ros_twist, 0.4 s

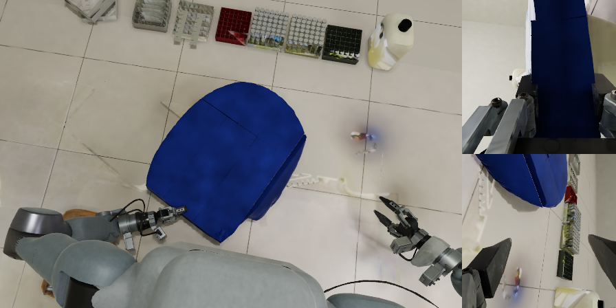R 280 -418 288, 58 67 -46, 47 18 86, 74. L 169 166 118, 40 -90 -14, -20 6 -98, 34. Camera 137 16 1331, 21 4 -98, 18 -98 0

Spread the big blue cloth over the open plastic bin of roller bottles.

right_twist: {linear: {x: 0.000, y: 0.000, z: 0.000}, angular: {x: 0.00, y: 0.00, z: 0.00}}
right_gripper: {position: 0.075}
left_twist: {linear: {x: 0.000, y: 0.001, z: -0.004}, angular: {x: -0.01, y: -0.03, z: 0.00}}
left_gripper: {position: 0.075}
